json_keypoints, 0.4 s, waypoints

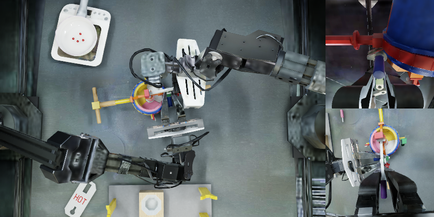R 95 -28 170, -19 33 -92, 98 7 -17, 5. L 87 -12 111, 97 17 18, -17 99 0, 9. Camera 0 7 849, 7 0 -100, 0 -100 0
{"right": {"points": [117.5, -68.4, 280.7, 82.5, -29.4, 172.0, 107.4, -27.5, 167.6]}, "left": {"points": [-29.4, -31.6, 89.5, 84.4, 2.7, 111.5, 89.4, -25.9, 111.4]}}

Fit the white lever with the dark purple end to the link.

{"right": {"points": [124.0, -74.5, 273.2, 83.9, -32.0, 167.9, 103.2, -31.3, 162.8]}, "left": {"points": [-29.4, -31.6, 89.4, 85.2, -1.7, 111.5, 88.6, -21.4, 111.4]}}
